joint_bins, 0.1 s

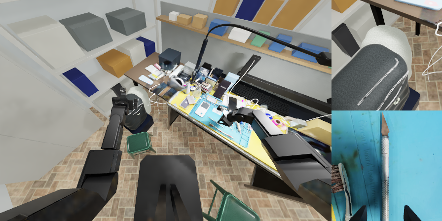R joints -13 36 13 -61 -19 50 48, 491 -377 48, 18 19 -97, 71 -70 -1, 31. L joints 5 -9 0 87 -1 1 -34, 602 283 162, 84 12 -52, 3 -98 -17, 99. Torso joints 0. Base. Camera 220 27 675, 50 -1 -87, 0 -100 0

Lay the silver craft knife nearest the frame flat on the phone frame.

128 127 129 129 128 128 128 81 128 128 128 128 128 128 128 253 128 128 128 128
